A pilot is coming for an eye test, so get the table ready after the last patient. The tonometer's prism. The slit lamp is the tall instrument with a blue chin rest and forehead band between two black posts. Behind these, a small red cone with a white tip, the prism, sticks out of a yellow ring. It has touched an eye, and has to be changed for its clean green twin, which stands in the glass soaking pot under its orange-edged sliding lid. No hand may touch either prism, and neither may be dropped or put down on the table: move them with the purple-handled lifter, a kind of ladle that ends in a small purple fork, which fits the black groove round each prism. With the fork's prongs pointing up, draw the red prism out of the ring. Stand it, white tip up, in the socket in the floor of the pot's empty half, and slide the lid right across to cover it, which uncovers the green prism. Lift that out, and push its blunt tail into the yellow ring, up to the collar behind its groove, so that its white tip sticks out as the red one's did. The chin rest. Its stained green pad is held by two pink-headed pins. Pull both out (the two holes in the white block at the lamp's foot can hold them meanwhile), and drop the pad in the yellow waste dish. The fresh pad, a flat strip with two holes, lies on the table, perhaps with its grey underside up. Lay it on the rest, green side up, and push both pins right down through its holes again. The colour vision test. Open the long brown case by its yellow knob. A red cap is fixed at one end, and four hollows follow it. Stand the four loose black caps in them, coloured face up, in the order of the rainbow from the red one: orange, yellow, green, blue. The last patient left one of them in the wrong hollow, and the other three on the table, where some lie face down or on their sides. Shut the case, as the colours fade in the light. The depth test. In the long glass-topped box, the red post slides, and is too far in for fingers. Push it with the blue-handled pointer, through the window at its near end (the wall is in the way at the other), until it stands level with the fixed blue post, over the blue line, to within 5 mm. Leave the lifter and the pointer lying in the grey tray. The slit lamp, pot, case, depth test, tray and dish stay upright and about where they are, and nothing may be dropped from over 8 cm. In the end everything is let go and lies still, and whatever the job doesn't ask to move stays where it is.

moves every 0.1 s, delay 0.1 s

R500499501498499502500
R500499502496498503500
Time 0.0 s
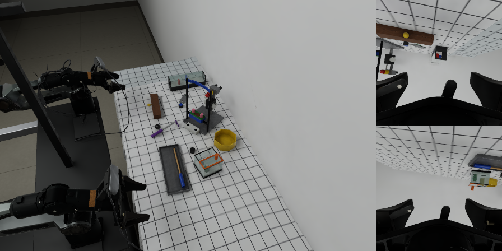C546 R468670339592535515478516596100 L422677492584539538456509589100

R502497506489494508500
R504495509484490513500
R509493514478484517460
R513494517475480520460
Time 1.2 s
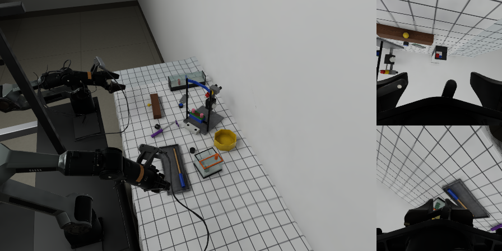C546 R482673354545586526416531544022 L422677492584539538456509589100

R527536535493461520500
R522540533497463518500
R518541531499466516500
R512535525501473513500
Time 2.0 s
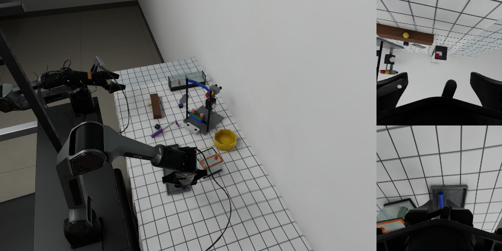C546 R495695370496595532402502481022 L422677492584539538456509589100

R498502504501497502500
R498501503
R498500502
R498501502
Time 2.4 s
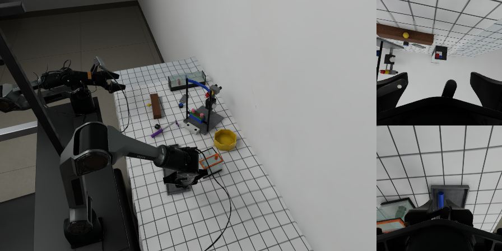C546 R495696371495594533402502479022 L422677492584539538456509589100

R498501502
R498501501
hold
hold
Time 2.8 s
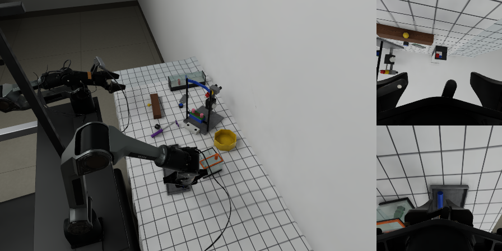C546 R495696371493594533402501478022 L422677492584539538456509589100

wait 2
R500501501
R500502501
R500505502
R500507502
R501508502
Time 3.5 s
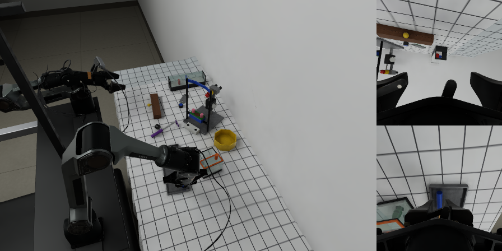C546 R494697372492594533403500477022 L422677492584539538456509589100

R501509501
R500510501
R499510501
R499511501
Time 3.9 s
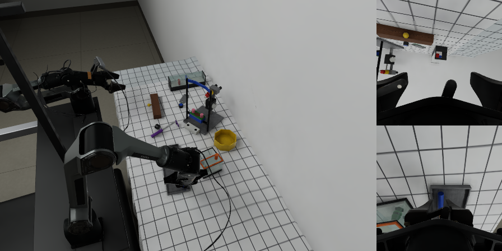C546 R495698373493594534403500477022 L422677492584539538456509589100

R499511501
R499511500
R498511500
R498512500
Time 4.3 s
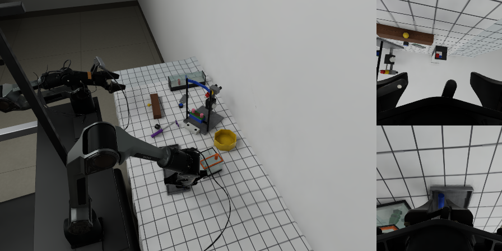C546 R495701373493594534403500477022 L422677492584539538456509589100

R498510500
R499509499
R499509499
R498509498
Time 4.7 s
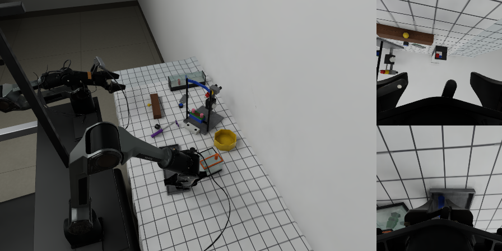C546 R495703374493594534403500477022 L422677492584539538456509589100

R498509498
R498508498
R498509498
R498510498
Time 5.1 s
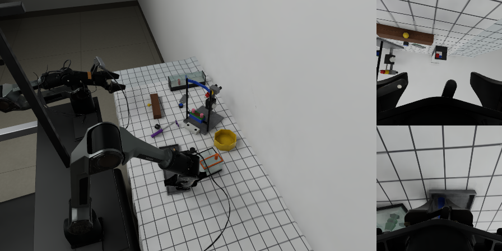C546 R494704374492594534403501477022 L422677492584539538456509589100

R498512497
R498510497
R500508498
R500500500500500500500
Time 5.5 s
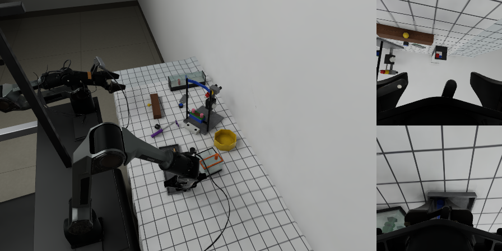C546 R494706374492594534403500477022 L422677492584539538456509589100

R500500500
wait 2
R502501498
R502500497
R502500496499502499500
R501499496
R501499495
R501499495
R501499495
R501499495
R501499495
R501499495
R501499496
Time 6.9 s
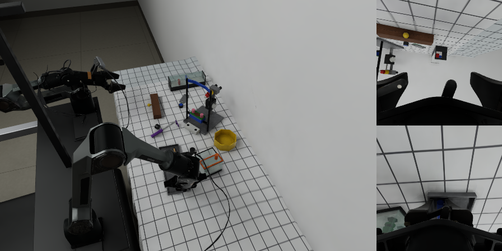C546 R494706374492594534403500477022 L422677492584539538456509589100

R500499498
hold
hold
hold
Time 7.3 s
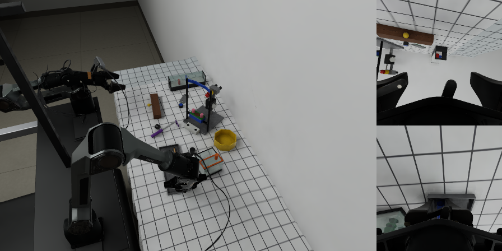C546 R494706373493594533402501478022 L422677492584539538456509589100

R500500500500500500478
R500500500500500500478
R500500500500500500488
R500500500500500500488
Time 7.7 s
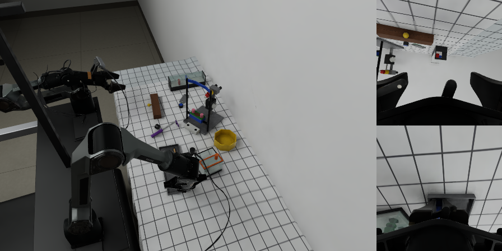C546 R494706373493594533402501478012 L422677492584539538456509589100

R500500500500500500488
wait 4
R500496500 L502497497498501501500
R500492501 L504494494496503501500
R500483501 L513485485490507503460
R499476501 L520474477484510504460
R499471507502501500490 L534465467478514505460
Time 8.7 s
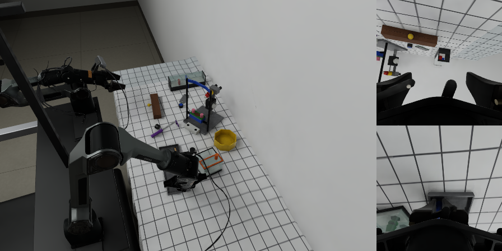C546 R494703373494594533402501479012 L424676490584544532459513590077

R499470512503503500490 L544461461474516507460
R498474529507509501490 L554464456472517509472
R497477544511514503490 L560467453472516509488
R494477563517521506490 L564476450473515510500
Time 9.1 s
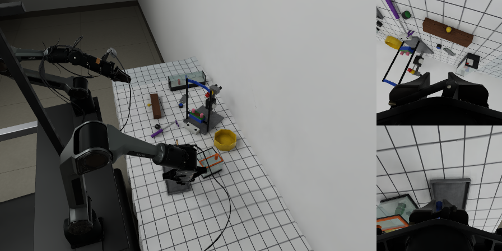C546 R494695376496593536401501485012 L438664478583556504472535589028

R494475574520526508490 L565482448474515510500
R491472579522531511490 L563491448476513510500
R487471579523533514490 L561496448478512509500
R483471574523533519490 L553502451482510508500
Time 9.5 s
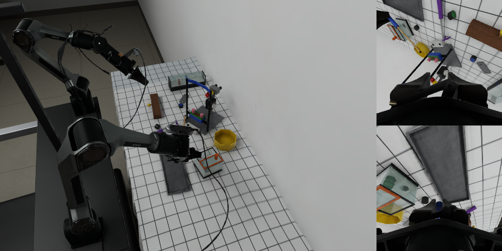C546 R491688399500584554401492512012 L459660462574563475479557580027

R479471569522533522490 L546505454484508507500
R477472561520532525490 L535505462488507506500
R476473556519531526490 L527505468490506505500
R477477546517528525490 L517502477493504503500
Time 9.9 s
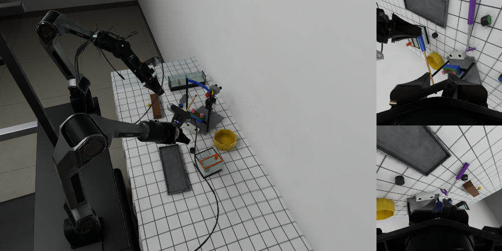C546 R484680420505571570416465542012 L474663450565564460478567571027

R478480539515525524490 L511500483496503501500
R482484529511519520490 L506498489498503500500
R486487522509515517490 L504497493
R490490515506510512490 L503497495
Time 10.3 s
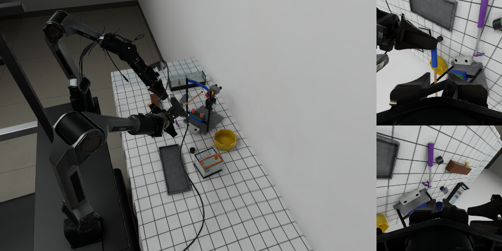C546 R477675432509563577442440555012 L477664446563564456477569569027

R493493510504506508490 L502497495
R496495506503503504490 L501497495
R498496504 L501497495
R498496503 L501497496
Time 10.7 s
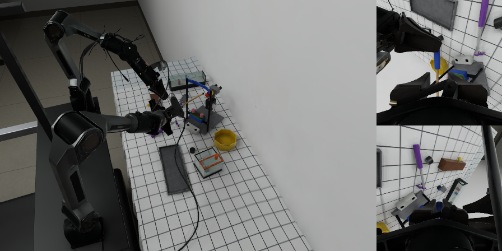C546 R476674434510561579452434557012 L477664446563564456478569569027

R498497503 L501498497
R498497503 L500499498
R499497502
R499498502
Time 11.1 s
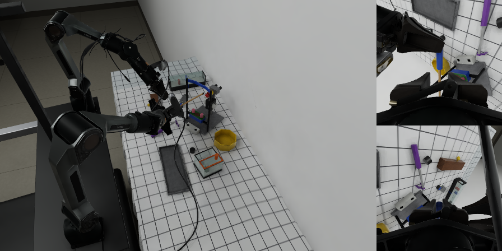C546 R475674435510560579452433557012 L478664445563563455479570569027

R500498501
hold
hold
hold
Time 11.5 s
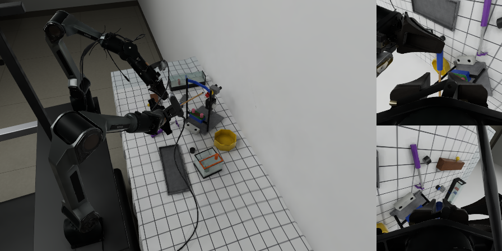C546 R475674435510560580452433556012 L478664445563563455479570569027

L502502498
L504504496
L509510493500501500500
L514513491
L517515492501501499500
L518515493
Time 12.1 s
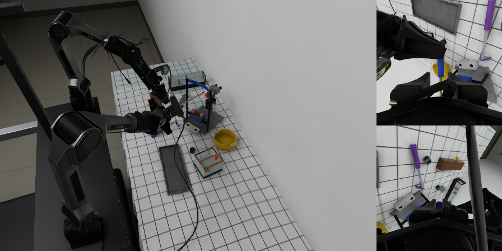C546 R475674435510560580452433556012 L480667442561564453480570568027

L515512494
L513510496
L510506498
L508504500
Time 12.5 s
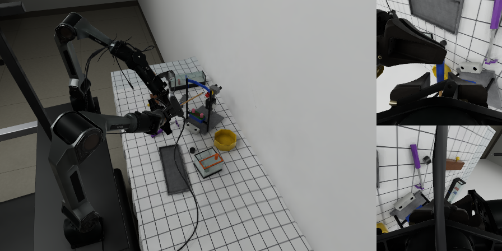C546 R475674435510560580452433556012 L484671439560564452481570569027

L505502501
L503500502
L503500503
L502500503
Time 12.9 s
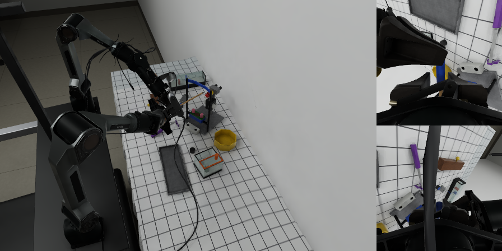C546 R475674435510560580452433556012 L485672438561564452481570569027

L502500503
L502500503
L501499502
hold
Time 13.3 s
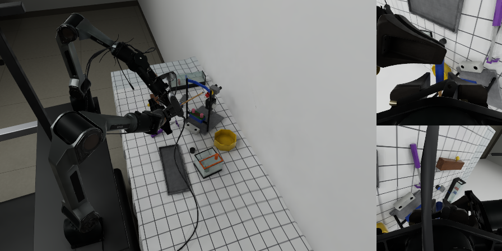C546 R475673435510560580452433556012 L485672439561564453481570569027

L500500501500500500473
L500500500500500500473
L500500500500500500487
L500500500500500500489
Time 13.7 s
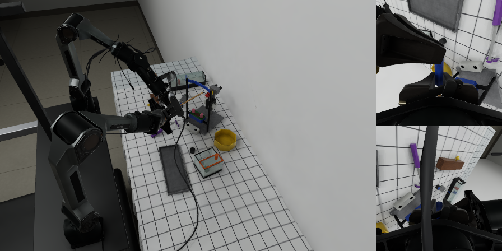C546 R475673435510560580452433556012 L485672439562564453481570569012

L500500500500500500489
L500500500500500500489
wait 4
R499501500500500500514
R500501500500500500512
R500501500500500500509
hold
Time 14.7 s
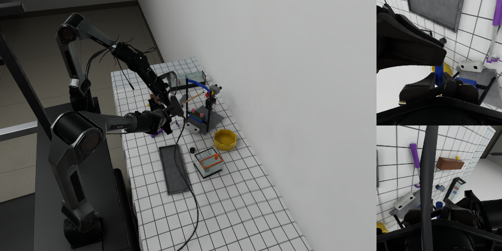C546 R475673435510560580452433556023 L485672439562564453481570569012

hold
hold
R500500499
R501500498
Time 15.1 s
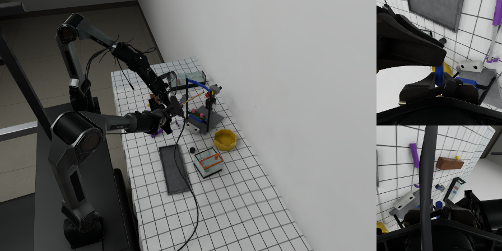C546 R475673435510559580452433556023 L485672439562564453481570569012

R501498495
R499495492
R498491486
R497490481
R497490478
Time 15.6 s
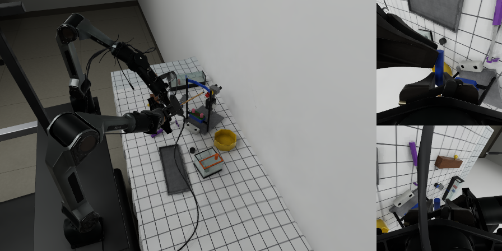C546 R475670433510559580451433555023 L485672439562564453481570569012

R496491479
R496495483
R497498487498500501500
R498501491
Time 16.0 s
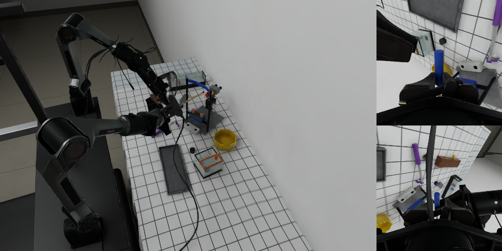C546 R475666428510558581451433555023 L485672439562564453481570569012

R499502494
R499503496
R499504496
R499503496
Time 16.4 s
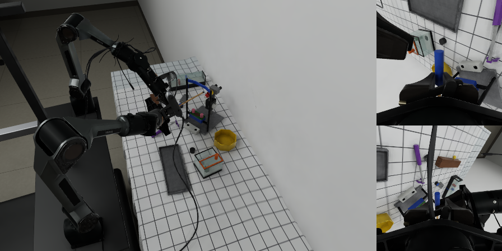C546 R474666427510559580451433556023 L485672439562564453481570569012

R499503497
R499503497
R500502498
hold
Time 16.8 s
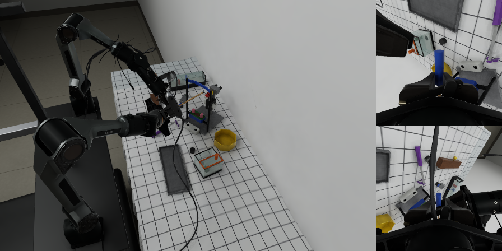C546 R474666426510560580451433556023 L485672439562564453481570569012

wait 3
R502498498500501499500
R504495495500501498500
R510489485500503494500 L500498497498500501490
R515483477500504491500 L500495493495499502490
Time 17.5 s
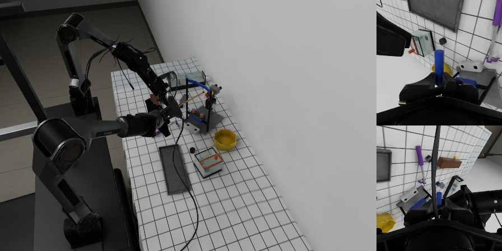C546 R475665425511559580451434556023 L485672439562563453481570569012

R521476464499506486500 L499488483488495507490
R525471455498507483500 L498482473481493511490
R525468445497509480500 L494473460474491517490
R524468440496511478500 L490467452470490522490
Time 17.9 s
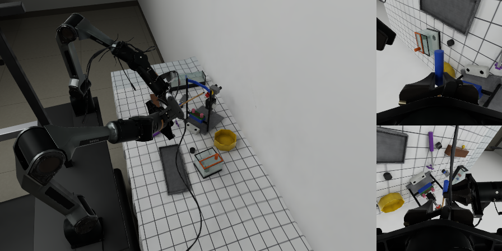C546 R481657413525557578445442560023 L486668434561561450472576559012

R519469437494512477500 L483461446469490526490
R516470435492512476500 L476458444469491528490
R511472436490513477500 L467454445472494527490
R508474437490514478500 L461450447475497525490
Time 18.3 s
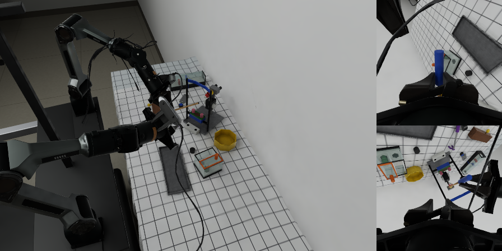C546 R487646392548552571440461570023 L482656417552557436446580527012

R503479444490513481500 L454448452481502520490
R502482450491512483500 L449447457485506515490
R500487461492510487500 L442448466490512506490
R499490469493508490500 L439449473494517498490
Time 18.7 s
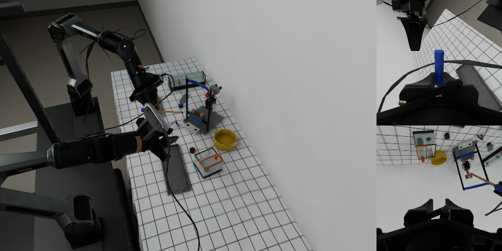C546 R487638374568546558444481581023 L468640401540551424431571512012

R499494480495506493500 L440455484498521486490
R500497488497504496500 L443461492501523478490
R502498494499502498500 L452472501505523469490
R503498497 L460482507507522466490
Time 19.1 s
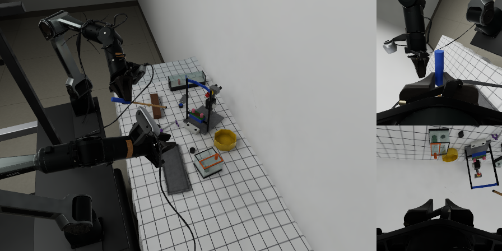C546 R486637368574544551448490585023 L451625396530544415448582524012

R503498498 L470494512509520464490
R502498500 L477500514510519463490
R502498500 L487508519512517462490
R502498500 L494514523514514462490
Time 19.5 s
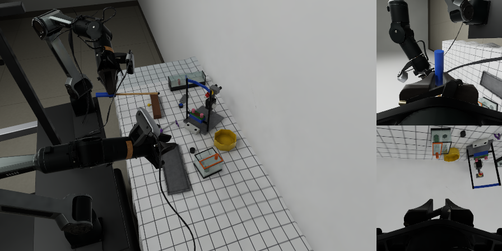C546 R487637367574544550448490585023 L442622399527541413491591540012

R501498500 L502523529517512463490
L508529533520510464490
L516538540523507467490
L520544545526504470490
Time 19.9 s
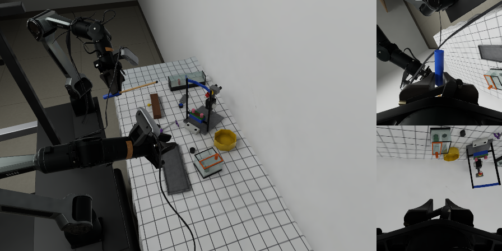C546 R487637367574544551448490585023 L444629409533545417533577555012

L523550552528501476490
L524553557528499482490
L522554561527496489490
L519554562525494495490
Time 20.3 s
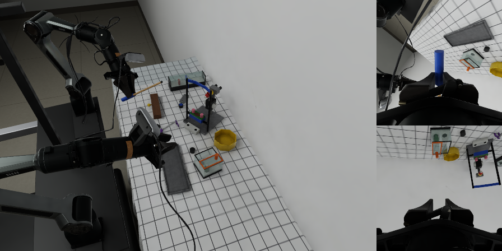C546 R487636367574543551448490585023 L451644425545558431551547572012

L515555564523491501490
L511556566521490505490
L505555568519488509490
L500554568518486511490
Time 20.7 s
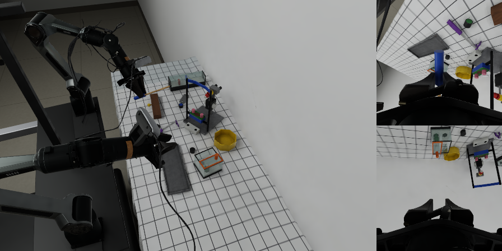C546 R487636367575543550448490585023 L456661446550572452544527586012

L493552569516484514490
L489551569514482516490
L482549570511479518490
L477548569510477518490
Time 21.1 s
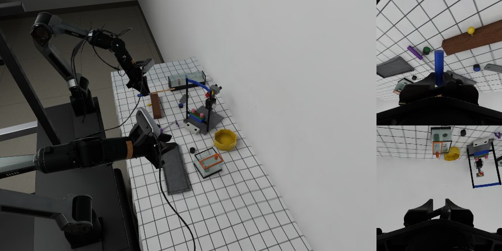C546 R487636367575543550448490585023 L455676468545585474526515595012

L471545566508475518490
L468542563507474518490
L466536556505475517490
L466531549504477515490
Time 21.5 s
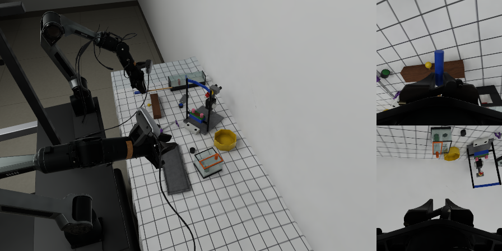C546 R487636367575543550448490585023 L447690489532594493498508600012

L470525538503481512490
L474521529503484510490
L480515519502488508490
L485511512501491505490
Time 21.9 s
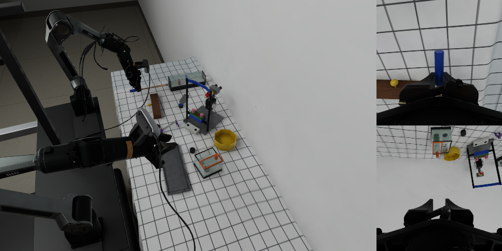C546 R487636367575543550448490585023 L438696501521598502478503598012

L490507506500495503490
L493505503500497502490
L494504501500498502490
L495504500
